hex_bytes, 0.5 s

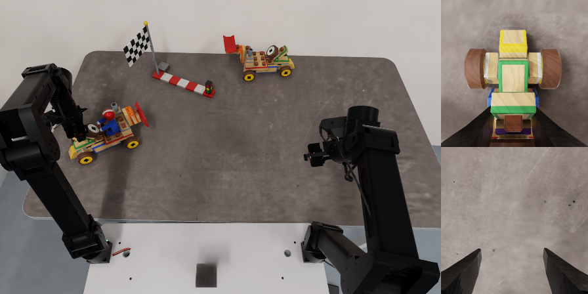R 300 662 376, -5 91 42, 99 -1 15, 56. L -452 740 496, -8 100 -4, -48 0 88, 31. Camera 836, 1 86 52, 100 -1 0

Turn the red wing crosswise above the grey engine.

8008008008008008005C77ED80A7FA8067E780180A
